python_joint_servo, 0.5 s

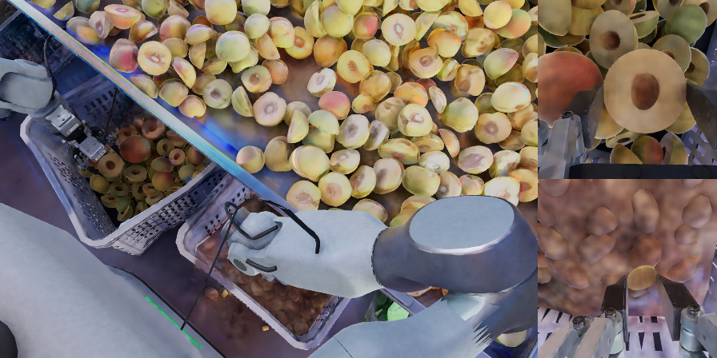R joints -150 -76 67 115 -93 28 -17, 250 -12 190, 0 21 -98, -100 0 0, 24. L joints 56 -2 31 -98 -10 -6 34, 207 389 151, 0 -34 -94, -100 1 0, 62. Camera 169 -163 1160, 24 20 -95, 63 -78 -1
right.servo_j([-2.612, -1.326, 1.163, 2.000, -1.622, 0.488, -0.291])
right.gripper.move(0.024)
left.servo_j([0.983, -0.038, 0.546, -1.714, -0.177, -0.106, 0.597])
left.gripper.move(0.062)

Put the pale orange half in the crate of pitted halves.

right.servo_j([-2.632, -1.329, 1.159, 1.982, -1.634, 0.483, -0.290])
right.gripper.move(0.020)
left.servo_j([0.985, -0.062, 0.549, -1.690, -0.164, -0.110, 0.594])
left.gripper.move(0.059)
